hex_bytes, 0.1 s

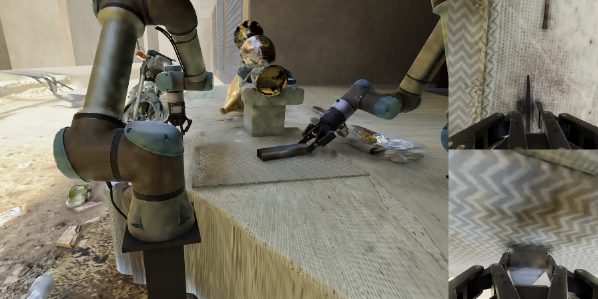R 298 322 994, -71 67 -23, 30 0 -95, 57. L -210 361 1251, 2 100 0, -98 2 -18, 21. Camera 369, 0 31 95, 100 0 0

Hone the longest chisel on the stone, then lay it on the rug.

800800800800800800CCD7F47FD7E88067E5801FFF
